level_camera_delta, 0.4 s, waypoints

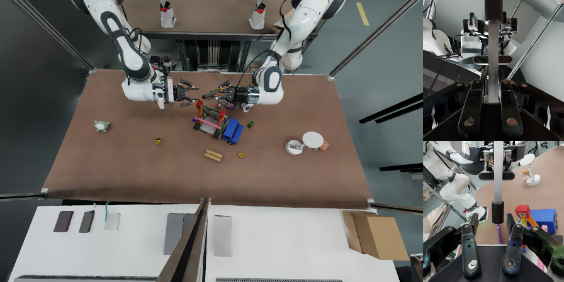R -78 624 478, 95 28 15, 0 49 -87, 48. L 7 564 434, -100 -7 -1, -2 48 -88, 14. Camera 1053, 0 95 31, 100 0 0

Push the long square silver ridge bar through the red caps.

R503508495499501501499 L500499501500500500487
